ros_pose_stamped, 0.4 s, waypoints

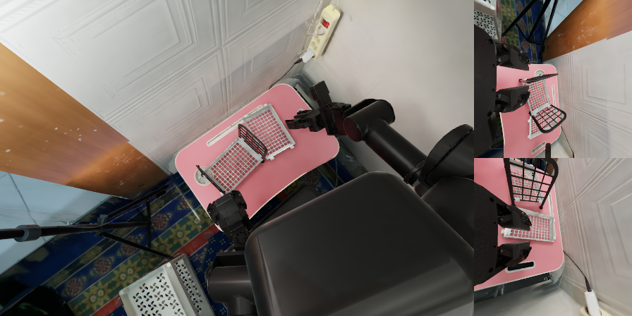R 338 -363 118, 56 16 -81, -7 -97 -24, 30. L 268 40 234, 64 -12 -76, -18 -98 0, 41. Camera 173 48 1153, 18 -14 -97, -65 -76 -1
right_pose: {position: {x: 0.3378, y: -0.3630, z: 0.1176}, orientation: {x: -0.950, y: 0.066, z: -0.286, w: 0.104}}
right_gripper: {position: 0.0300}
left_pose: {position: {x: 0.2675, y: 0.0398, z: 0.2343}, orientation: {x: 0.934, y: -0.085, z: 0.346, w: 0.031}}
left_gripper: {position: 0.0408}

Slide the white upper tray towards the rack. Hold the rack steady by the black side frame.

right_pose: {position: {x: 0.3622, y: -0.3690, z: 0.0662}, orientation: {x: -0.958, y: 0.123, z: -0.229, w: 0.117}}
right_gripper: {position: 0.0299}
left_pose: {position: {x: 0.2539, y: 0.0231, z: 0.1402}, orientation: {x: 0.943, y: -0.070, z: 0.326, w: 0.020}}
left_gripper: {position: 0.0400}
